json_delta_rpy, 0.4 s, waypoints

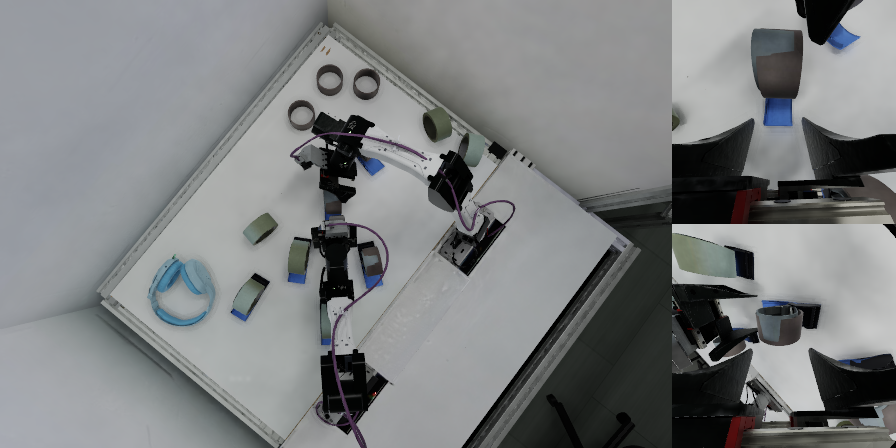R 387 -164 118, -4 58 -82, 56 -66 -50, 91. L 337 -65 55, 59 -64 -50, -73 -68 1, 75. Camera 292 -6 1184, 4 -6 -100, -78 -62 1

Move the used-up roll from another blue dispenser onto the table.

{"right": {"position": {"x": -4.5, "y": 7.7, "z": -14.1}, "rotation": {"roll": 0.5, "pitch": 0.2, "yaw": -0.5}, "grip": 1.00}, "left": {"position": {"x": 1.5, "y": -2.2, "z": -12.8}, "rotation": {"roll": 0.2, "pitch": 0.2, "yaw": -0.2}, "grip": 0.83}}
